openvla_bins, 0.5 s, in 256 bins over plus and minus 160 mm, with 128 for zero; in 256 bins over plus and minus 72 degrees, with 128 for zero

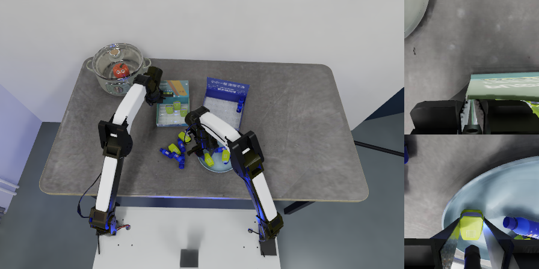R 21 98 1037, 10 71 70, 85 -43 31, 31. L -213 -159 1126, -2 14 99, 100 -1 2, 2. Camera 981, 2 -47 -88

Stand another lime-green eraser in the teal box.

128 127 127 128 128 128 54 128 128 128 128 128 128 1
